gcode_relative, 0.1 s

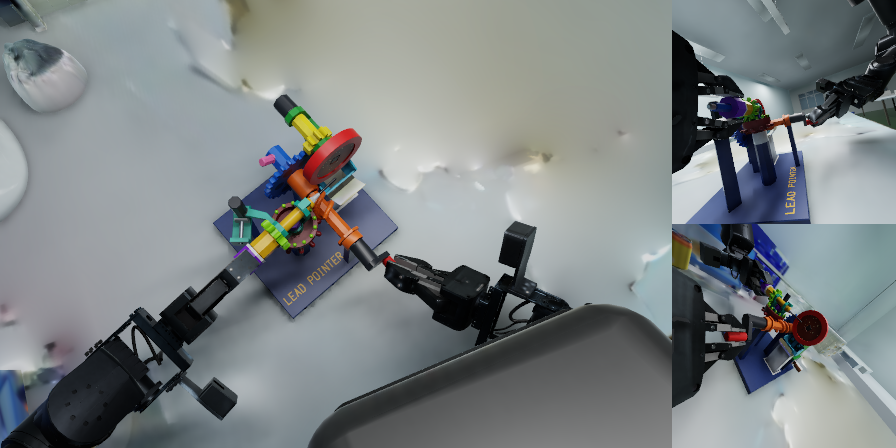R 256 -90 122, 72 61 -34, 25 -68 -69, 16. L 331 107 184, 39 -92 2, 25 8 -96, 33. Camera 164 42 907, 23 -9 -97, -36 -93 0

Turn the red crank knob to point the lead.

T1 G91 G1 X0.0 Y0.0 Z0.0 A0.0 B0.0 C0.0 S0.0
T2 G91 G1 X0.2 Y-1.9 Z0.8 A1.9 B-4.3 C0.3 S6.4
